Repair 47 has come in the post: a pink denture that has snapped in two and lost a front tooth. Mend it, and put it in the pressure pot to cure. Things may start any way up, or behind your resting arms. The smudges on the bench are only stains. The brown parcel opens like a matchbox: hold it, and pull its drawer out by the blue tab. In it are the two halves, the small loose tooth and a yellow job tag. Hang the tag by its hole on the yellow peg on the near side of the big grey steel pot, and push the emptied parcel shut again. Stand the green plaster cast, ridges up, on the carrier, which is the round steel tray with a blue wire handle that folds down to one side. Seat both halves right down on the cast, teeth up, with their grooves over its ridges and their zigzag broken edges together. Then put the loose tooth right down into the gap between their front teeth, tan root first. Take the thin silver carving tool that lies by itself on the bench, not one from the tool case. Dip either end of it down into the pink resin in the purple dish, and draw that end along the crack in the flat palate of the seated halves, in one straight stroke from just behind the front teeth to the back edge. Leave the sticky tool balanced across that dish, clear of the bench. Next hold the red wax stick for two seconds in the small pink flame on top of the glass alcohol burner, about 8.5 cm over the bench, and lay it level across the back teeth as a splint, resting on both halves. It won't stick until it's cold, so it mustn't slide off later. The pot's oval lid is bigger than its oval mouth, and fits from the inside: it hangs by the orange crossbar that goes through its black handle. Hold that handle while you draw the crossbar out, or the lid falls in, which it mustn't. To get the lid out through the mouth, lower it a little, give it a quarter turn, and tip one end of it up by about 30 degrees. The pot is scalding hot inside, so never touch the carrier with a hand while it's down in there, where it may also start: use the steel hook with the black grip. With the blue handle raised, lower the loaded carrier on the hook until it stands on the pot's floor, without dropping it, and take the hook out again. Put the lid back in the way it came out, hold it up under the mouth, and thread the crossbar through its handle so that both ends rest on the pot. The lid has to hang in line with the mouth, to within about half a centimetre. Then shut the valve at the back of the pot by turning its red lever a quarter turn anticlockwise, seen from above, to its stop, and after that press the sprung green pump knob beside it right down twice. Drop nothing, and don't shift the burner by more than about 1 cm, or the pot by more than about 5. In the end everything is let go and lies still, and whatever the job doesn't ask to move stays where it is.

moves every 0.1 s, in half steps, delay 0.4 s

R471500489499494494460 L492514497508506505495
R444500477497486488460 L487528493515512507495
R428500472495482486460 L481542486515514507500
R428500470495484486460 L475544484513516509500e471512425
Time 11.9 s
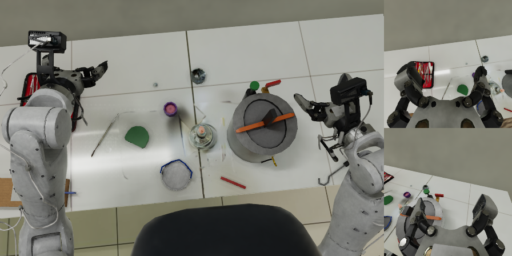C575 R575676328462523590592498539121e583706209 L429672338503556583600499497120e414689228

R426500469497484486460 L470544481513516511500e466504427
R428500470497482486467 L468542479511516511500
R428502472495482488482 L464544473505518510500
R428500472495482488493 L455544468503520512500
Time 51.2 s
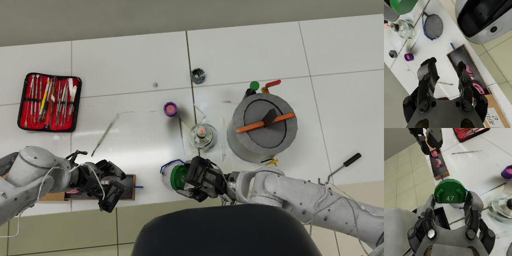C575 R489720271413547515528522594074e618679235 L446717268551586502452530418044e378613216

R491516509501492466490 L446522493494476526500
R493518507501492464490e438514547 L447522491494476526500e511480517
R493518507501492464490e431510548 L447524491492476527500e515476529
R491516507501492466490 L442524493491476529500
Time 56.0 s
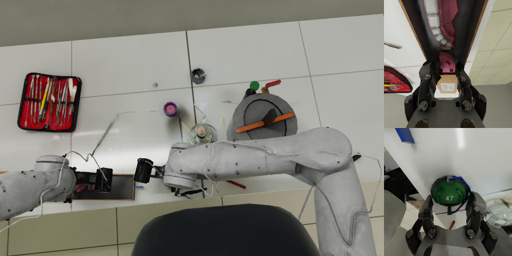C575 R487744275489599501516501599085e570661276 L408740265488599500500500400036e385613231

R491470485507502537500e570502484 L542476500499502466490
R493478483507500535500 L544482498497502464490
R494480481505500535500 L540482502499500464490
R494480479503500534493 L540484502499500464490
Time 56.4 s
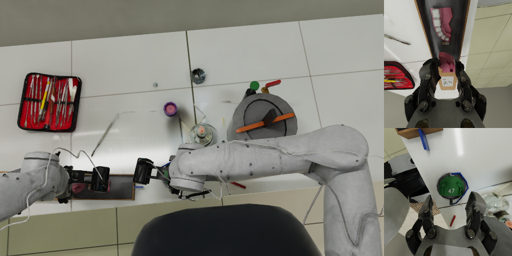C575 R485734274476597503516501599085e577659276 L412731265497600498499498400036e382610223

R494480481505500535493 L542484502497500464490
R492482481505500535486 L542484502497502464490
R494484477503500534486 L540484500497502464490
R496484480503500534486e552528452 L540486498497500464490e499504506
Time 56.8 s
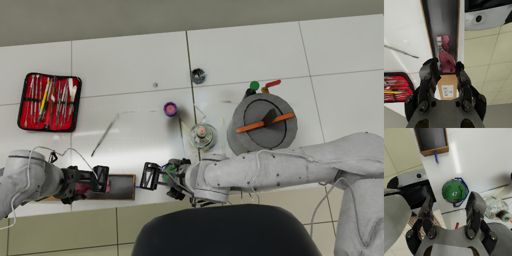C575 R483729271452587508516500599084e590660272 L421727264523597496496497400036e378613215

R496484480505500535486e548528452 L540486498497500464490e505498516
R494482481505502537486 L539488495497502466490
R494482479503500534486 L539488495497502466490
R496486480503500532486 L541488496495502463490
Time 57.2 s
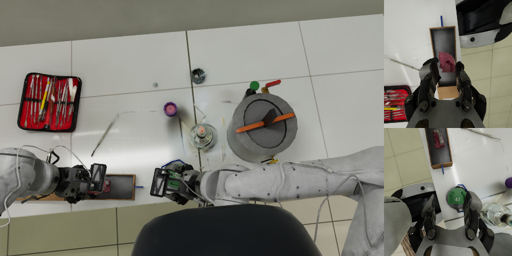C575 R480724268431571511516500599067e601664265 L431723264548587494494497400036e376617212

R494486481505500535486 L541488496495502463490e511508539
R496488482503500534486 L539490495495502465490e512510541
R496490482503502532486 L539490493495504467490
R495488484505502533487 L541490494497502466490
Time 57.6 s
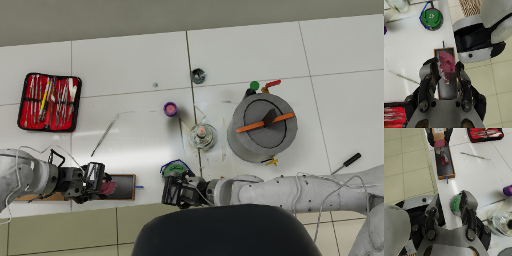C575 R478719264414550514516500599048e609668257 L440719263570571492492497400036e377618215

R493488483503500534492 L543488496497502464490
R495490484503500534500e495536471 L541488494495504463490
R493490483505502533500e490540473 L541488494495504465490
R495496491502502518500 L539492493497502468490
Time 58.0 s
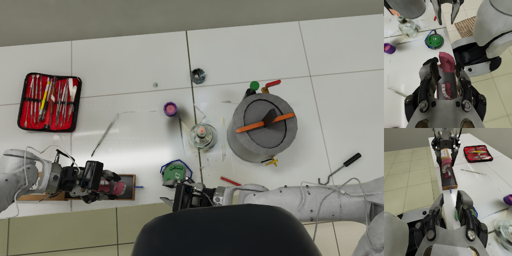C575 R477715261404525515516500599028e612672251 L449715263586551490489498401036e379621223

L533492495497502472490
R500498504 L526494496496502478490
L514498499499500488490
L512498499499500490490
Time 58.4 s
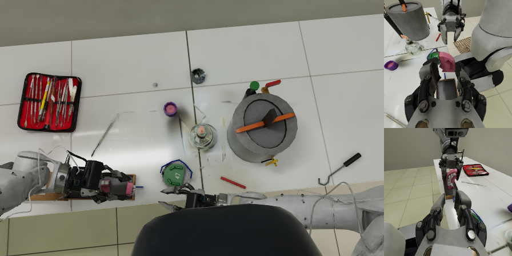C575 R476712257401502516516501599023e611678247 L457712262596527487487499401036e382628230

L514494499499502488490
L516496499499502488490e502526500
L514496499499500488490e500528496
L512494499497500488490
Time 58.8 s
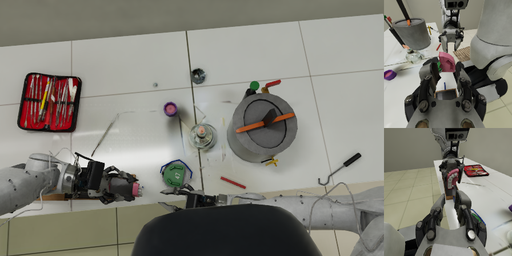C575 R476712257401501516516501599023e611679246 L462710262598513486486499401036e384633235

L512496499499500488490
L510498499499500492490
hold
hold
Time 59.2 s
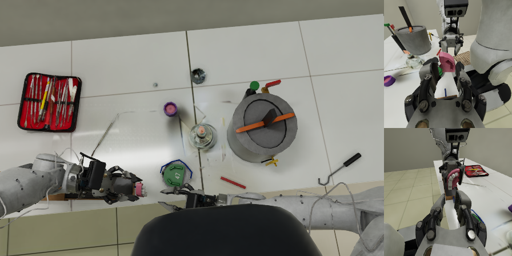C575 R476712258401501516516500599023e611679246 L465709262599505485485500401036e385637236

hold
hold
R486500501
R476500504502498498500
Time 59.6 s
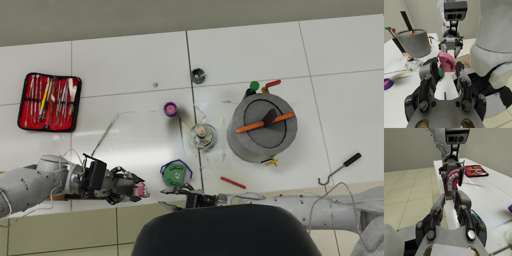C575 R476712258401501516516500599023e610679246 L466709261599500485485500401036e386639237

R475500506
R485500507
R488502505
R486502505
R486502505
R486502505
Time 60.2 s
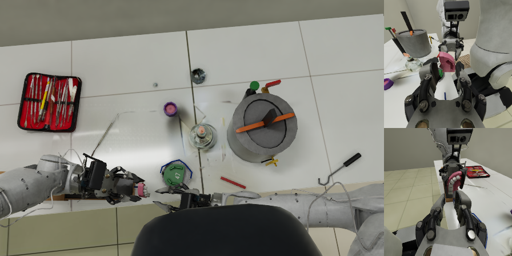C575 R472712258401501515515499599023e608680248 L466709262599500485485500401036e386639237

R486502505
R490500505
R496502504500500500492
R500502504500500500492
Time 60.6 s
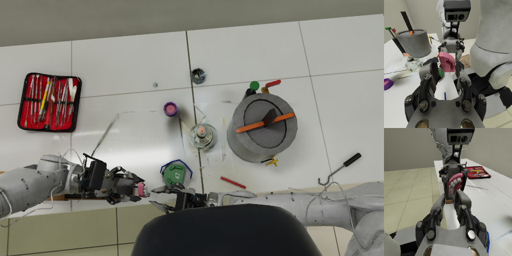C575 R469712258401501515515499599023e606681249 L466709262599500485485500401036e386639237

R500500502500500500487
R500500502500500500489
R498500500500500500491
R498500500500500500492
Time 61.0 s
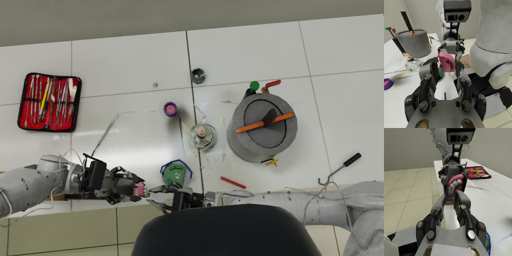C575 R468712258401501515515499599019e604682249 L466709262599500485485500401036e386639237

R500500500500500500495
R500500500500500500495
hold
hold
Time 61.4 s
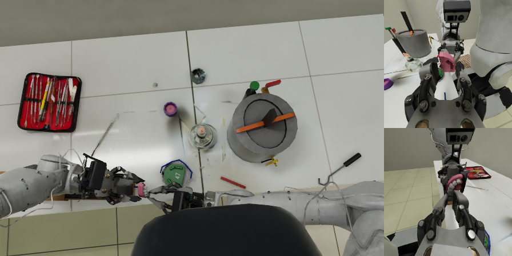C575 R468712259401501515515499599011e604682249 L466709261599500485485500401036e386640237

hold
hold
L500500500502500500514
L500500500502500500514
L500500500500500502511
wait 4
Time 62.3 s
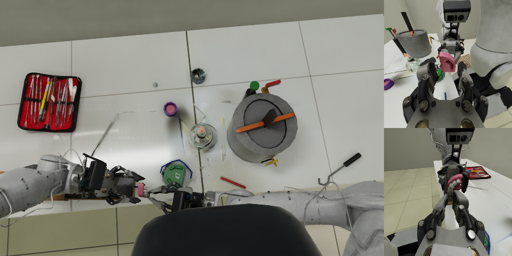C575 R468712259401501515515499599011e604682249 L466709262599500485485500401048e386639237

L472504503500500504500
L445508507501500510500
R506504503497500484490 L445516513502496522500
R511508507495500469490 L459522512503496530500
R517502510495500465490 L467520507503496532500e474472456
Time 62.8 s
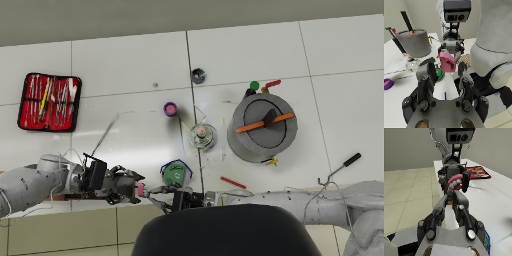C575 R468712259401501515515499599011e604682249 L466709262599501485485500401049e385639236

R517500512495502465490 L469520507503496534500e474474454
R517498512495502465490 L473516510505496533493
R515498511495500465490 L475514510505496533493
R515500513497500466490 L473518508503496532486
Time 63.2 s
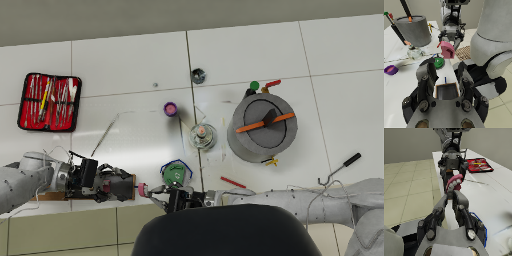C575 R469714259402517515515500599011e606679251 L456713263597518487487498401049e382634232

R515500513497500466490e488486521 L473518508503496532486
R513500511497500466490e480490522 L473518508505496535486
R513502511497500468490 L473518506505496533488
R513504511495500467490 L475516506503498532492
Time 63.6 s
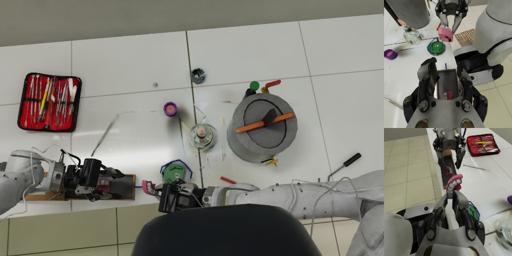C575 R473717261411543514516501599011e607673255 L450718265590542490490497400042e378629224

R513508511495500465490 L473518506503498532500
R513510515497500466490 L473518508503496532500
R513512515497500466490 L473520506503496532500
R515516515497500466490 L473518506503498534500e505476507
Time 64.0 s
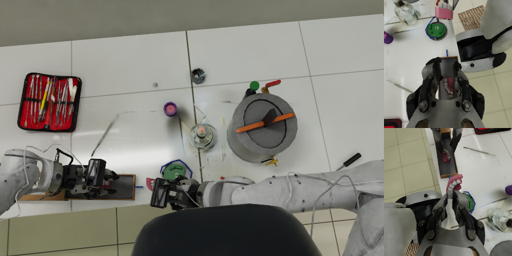C575 R477719262425565512516501599011e602671261 L444723266577564494494498400024e377626218

R513516515497500466490 L475518506503496534500e509474515
R515518515495502463490 L473520506503498534500
R513520513495502465490e442488525 L476520504503498530500
R507514509498500480490e463490515 L486512503502500518500
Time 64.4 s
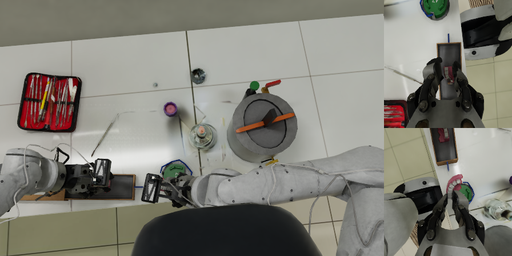C575 R481723264445583509516501599011e593667268 L438728268559581497498498400022e376623216

R507512507498500482490 L498502498499502506500
R513516507496500476490
R509514509498500478490
R505508507499500488490e473466516
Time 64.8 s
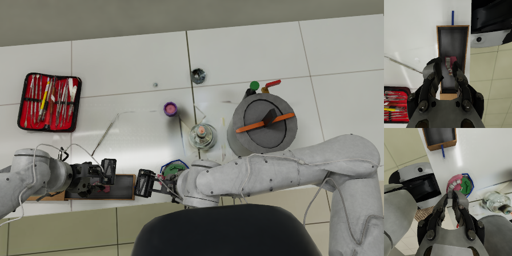C575 R484727266466594506517500599011e582664273 L432732269539592500501500400022e378619219

R506508505499500488490e474458518
R509510511499500484490
R509512509498500482490
R509512507498500482490e463466511
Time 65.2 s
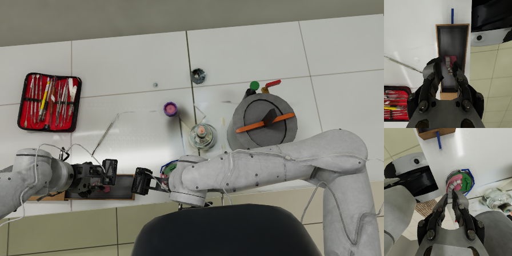C575 R485729267479598503517500599011e576662276 L432732269538593500500500400022e378619219

R506508505499500488490e469460511
R503502508 Le503492506
R501500506 Le503492506
hold
